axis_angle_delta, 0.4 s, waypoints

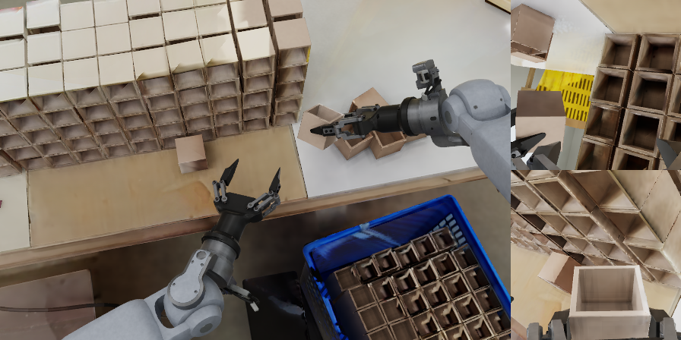R 635 -234 169, 33 73 -60, 50 -67 -55, 60. L 575 -94 167, 84 -51 -21, 46 86 -25, 86. Camera 193 -21 1136, 36 -6 -93, -18 -98 0

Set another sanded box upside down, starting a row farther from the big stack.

right position: -1.2 2.6 0.6; rotation: 0.47 0.87 -0.10 10.7; gripper: 4.4
left position: -0.6 -4.8 0.7; rotation: -0.50 -0.40 -0.77 11.6; gripper: 8.6
